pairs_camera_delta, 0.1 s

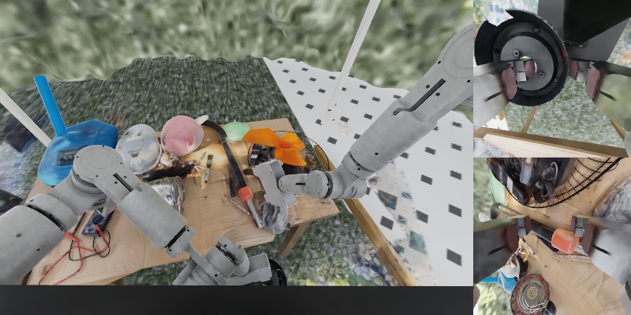R 71 115 915, -27 12 96, 38 93 -1, 100. L 59 484 770, 17 65 74, -97 25 1, 62. Base. Head 0 50. Camera 1522, 0 -65 -76

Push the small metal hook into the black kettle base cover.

R: position x=+2 y=+8 z=-6 rotation rx=-0.2 ry=+0.1 rz=+0.4 grip=+1 | L: position x=+0 y=+0 z=+0 rotation rx=+0.0 ry=+0.0 rz=+0.1 grip=-1 | base forward=+0 left=+0 turn_left=+0.0 | head pan=+0.1 tilt=+0.1
